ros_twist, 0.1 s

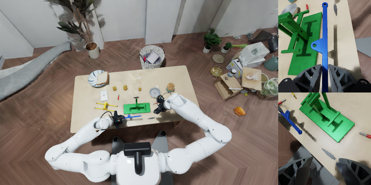R 379 -166 171, 9 43 -90, 65 -71 -27, 45. L 353 106 82, 33 -60 -73, -93 -9 -36, 9. Camera 1 -6 1289, 44 -2 -90, -5 -100 0

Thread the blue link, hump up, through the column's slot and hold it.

right_twist: {linear: {x: -0.032, y: 0.101, z: 0.078}, angular: {x: 0.27, y: 0.26, z: 0.57}}
right_gripper: {position: 0.044}
left_twist: {linear: {x: 0.030, y: -0.034, z: 0.084}, angular: {x: -0.18, y: -0.73, z: -0.12}}
left_gripper: {position: 0.000}
